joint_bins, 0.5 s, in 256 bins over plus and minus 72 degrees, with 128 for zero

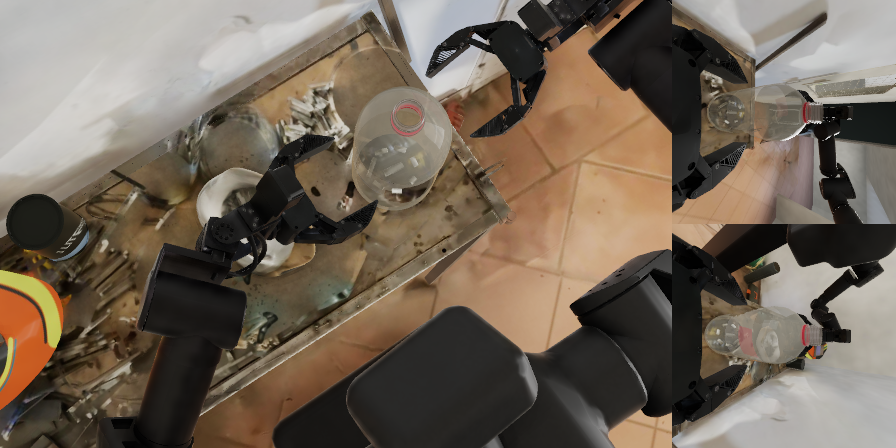R joints -6 -62 6 -93 -38 -3 86, 377 -264 198, -2 91 -42, 100 3 1, 103. L joints -30 27 -40 -122 21 47 -46, 371 -121 195, 2 -91 -42, -100 -2 0, 103. Camera 150 61 1350, 15 -9 -98, -54 -84 0

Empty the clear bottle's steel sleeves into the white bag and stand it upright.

128 126 132 124 126 129 123 255 126 124 125 130 127 130 130 255
